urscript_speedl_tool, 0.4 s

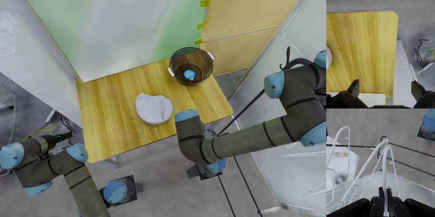R 551 606 196, 34 88 -34, -47 47 74, 6. L -516 825 231, -6 88 46, -95 9 -30, 88. Camera 1250, 0 90 43, 100 0 0

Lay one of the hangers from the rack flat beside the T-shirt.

speedl(in_tool([0.137, 0.116, -0.072, 0.00, 0.15, 0.24]), a=5) # right
rq_move(255) # right
speedl(in_tool([0.000, 0.000, 0.000, 0.00, 0.00, 0.00]), a=5) # left
rq_move(1) # left
